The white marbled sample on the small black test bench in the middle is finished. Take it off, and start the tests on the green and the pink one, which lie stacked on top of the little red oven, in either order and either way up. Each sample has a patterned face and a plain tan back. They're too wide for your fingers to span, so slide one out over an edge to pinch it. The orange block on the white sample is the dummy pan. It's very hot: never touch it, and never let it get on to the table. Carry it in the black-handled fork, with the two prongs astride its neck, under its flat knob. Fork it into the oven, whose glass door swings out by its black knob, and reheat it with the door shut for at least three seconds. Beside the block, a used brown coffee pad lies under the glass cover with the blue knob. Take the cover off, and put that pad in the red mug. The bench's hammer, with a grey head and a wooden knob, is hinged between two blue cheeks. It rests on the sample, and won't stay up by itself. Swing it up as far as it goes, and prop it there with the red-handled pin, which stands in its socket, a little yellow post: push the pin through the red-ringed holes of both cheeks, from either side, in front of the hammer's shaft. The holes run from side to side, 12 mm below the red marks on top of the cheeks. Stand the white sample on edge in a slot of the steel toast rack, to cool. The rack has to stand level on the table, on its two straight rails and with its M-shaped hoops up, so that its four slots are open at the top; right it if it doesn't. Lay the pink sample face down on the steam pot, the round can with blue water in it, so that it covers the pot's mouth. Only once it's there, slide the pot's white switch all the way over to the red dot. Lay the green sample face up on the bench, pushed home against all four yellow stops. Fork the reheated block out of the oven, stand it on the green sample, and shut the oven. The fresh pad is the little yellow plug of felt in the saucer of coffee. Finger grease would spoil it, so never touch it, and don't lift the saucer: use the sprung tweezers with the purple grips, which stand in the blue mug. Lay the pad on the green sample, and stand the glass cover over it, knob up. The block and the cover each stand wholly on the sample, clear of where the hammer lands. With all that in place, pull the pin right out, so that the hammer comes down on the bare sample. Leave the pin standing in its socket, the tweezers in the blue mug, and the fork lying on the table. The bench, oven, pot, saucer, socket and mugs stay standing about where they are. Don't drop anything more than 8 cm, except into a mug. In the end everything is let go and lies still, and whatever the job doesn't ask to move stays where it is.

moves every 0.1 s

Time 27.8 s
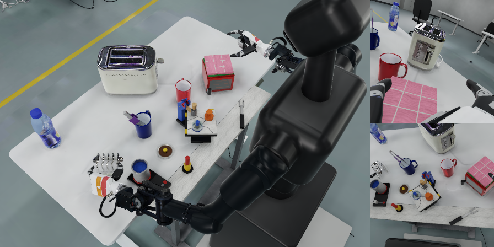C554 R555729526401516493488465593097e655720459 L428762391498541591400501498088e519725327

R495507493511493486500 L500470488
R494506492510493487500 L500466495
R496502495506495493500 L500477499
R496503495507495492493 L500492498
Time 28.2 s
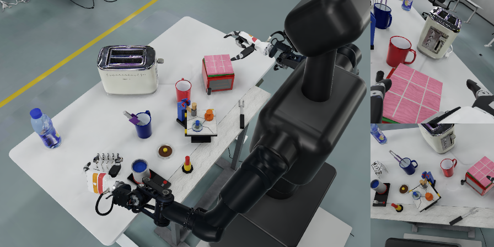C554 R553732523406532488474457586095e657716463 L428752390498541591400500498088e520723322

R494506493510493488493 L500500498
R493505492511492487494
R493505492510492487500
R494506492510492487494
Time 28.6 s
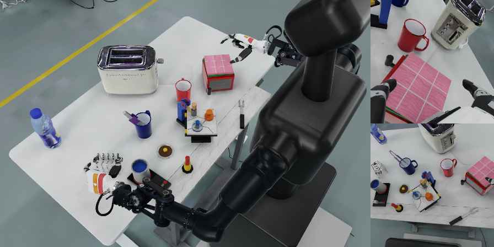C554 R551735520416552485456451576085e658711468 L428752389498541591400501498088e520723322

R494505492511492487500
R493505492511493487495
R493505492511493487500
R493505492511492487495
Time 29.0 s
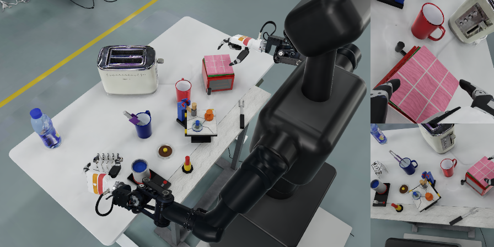C554 R549738517430570486439451562077e657707474 L428752389498541591400500498088e520723322

R493505492511492487500
R493504492511492487494
R493504492511492487500
R493504492511492487500
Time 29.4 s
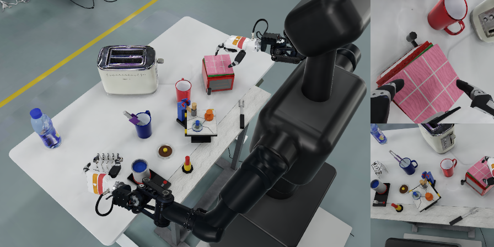C554 R547741513447584491423456547069e654703479 L428752389498541591400500498088e520723322

R493505492511492487500
R493504492511492487500
R493504492511493487500
R492504492511493487500
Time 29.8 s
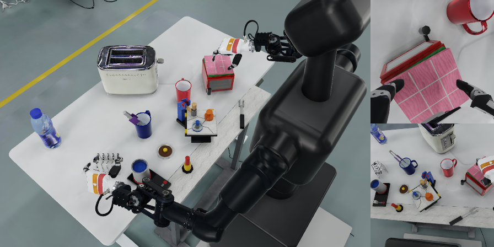C554 R545744510466594500411467531069e649700483 L428752389498541591400500498088e520723322

R492504491511492487500
R491504491511492488500
R492504491511492488500
R492504491511492487500
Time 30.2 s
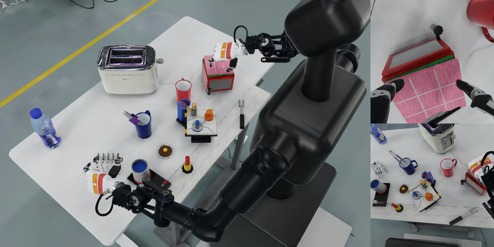C554 R543747507484598513403482517069e642699487 L428752389498541591400500498088e520723322

R491504492511492487500
R491504491511492488500
R492505491511492488500e475487510
R492505491510492487500e472484511
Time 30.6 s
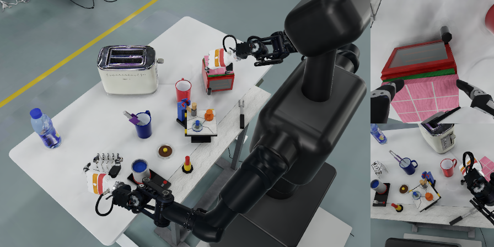C554 R540750503501596527400500504069e632696490 L428752389498541591400500498088e520723322

R492503493511492487500
R491503493512492487500
R492506491511492487500
R491505491510492487500e467484503
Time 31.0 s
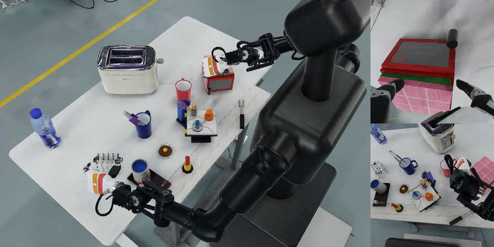C554 R538753500516589543402520494068e620693491 L428752389498541591400500498088e520723322

R492505491511492487500e465480502
R491503495512492488500
R492506493511492487500
R494508497507495492500
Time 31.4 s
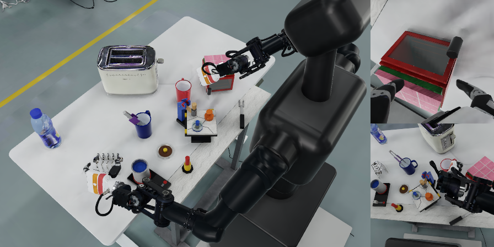C554 R535756497526578558408539489068e607688490 L428752389498541591400500498088e520723322

R496509500503498497500e486491498
R499509503e490489500
R498505503502499499500
R498505502
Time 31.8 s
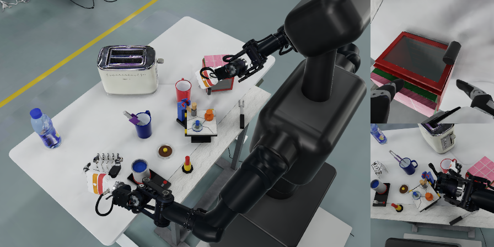C554 R535759498527576560410541489068e603685490 L428752389498541591400500498088e520723322

R498506501
R499506501e492491499
R500507501501499499500e491489499
R498501504
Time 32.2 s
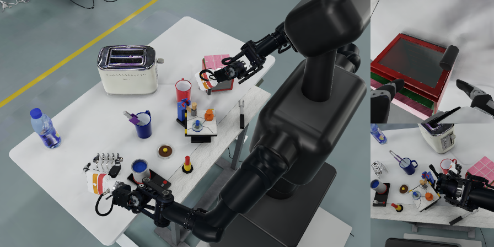C554 R535762498527575560410542488068e601684489 L428752389498541591400500498088e520723322

hold
hold
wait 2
R501510503
R503520507500501500500
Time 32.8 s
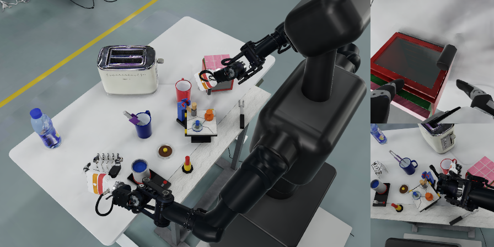C554 R534764500526575561410541488068e601684489 L428752389498541591400500498088e520723322

R512518504
R516510501
R515505488499494500500e509494505
R513503476499488500500e508491505
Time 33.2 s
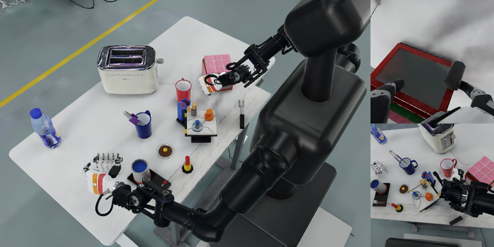C554 R539768497523575562411541483068e604685490 L428752389498541591400500498088e520723322

R515500473500485499500
R517500475500485499500
R518500479500486500500
R519500483500487500500
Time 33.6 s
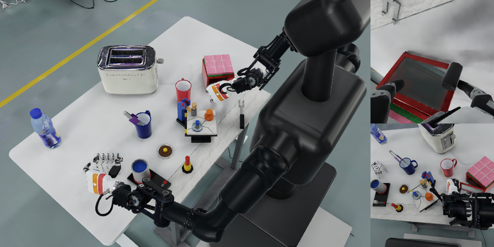C554 R546768487510575565416542465068e607681492 L428752389498541591400500498088e520723322

R509496484500491500500
R499493484500495499500e490489499
R487479491e486480499
R481466500
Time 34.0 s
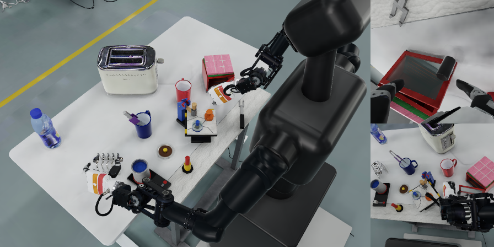C554 R544762483506575566419543459068e606677492 L428752389498541591400500498088e520723322

R487476503
R496492501
hold
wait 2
R503489504494505499500
